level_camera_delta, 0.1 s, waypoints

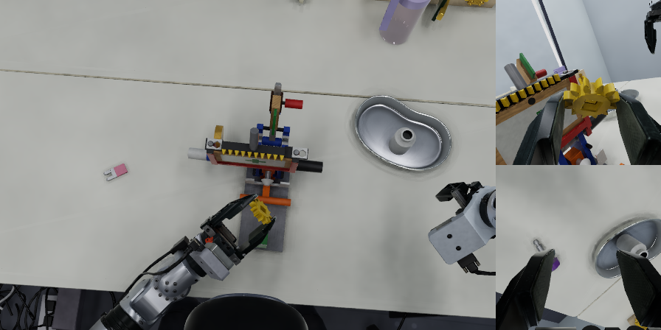R 303 786 167, -19 96 19, -60 -26 76, 53. L 18 771 164, 76 -33 55, 65 37 -67, 40. Camera 925, 0 96 29, 100 0 0

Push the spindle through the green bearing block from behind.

R521511504513479469501 L500500500501501501461
